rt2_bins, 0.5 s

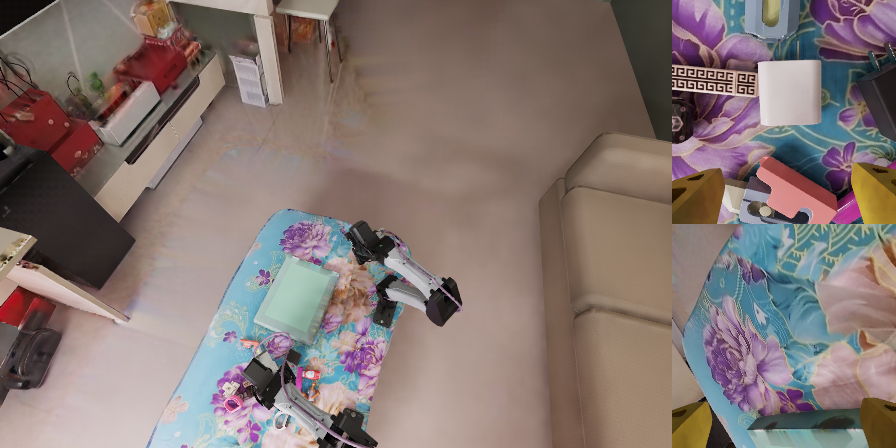R 187 -368 132, 46 -37 -80, -65 48 -59, 73. L 275 163 71, 25 -18 -95, -55 -84 1, 67. Camera 32 241 1269, 19 -50 -84, -94 -35 0

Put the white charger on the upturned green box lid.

0 128 128 128 128 128 128 56 127 129 128 127 128 129 71
